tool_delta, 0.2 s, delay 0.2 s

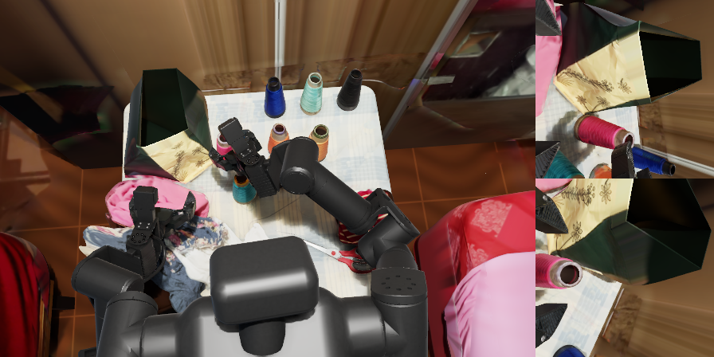R -122 1119 458, -41 68 60, 82 0 57, 79. L -266 1100 318, 7 62 78, 100 0 -9, 108. Camera 1331, -1 95 30, 100 1 0

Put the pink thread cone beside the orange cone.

R481500557500500500501
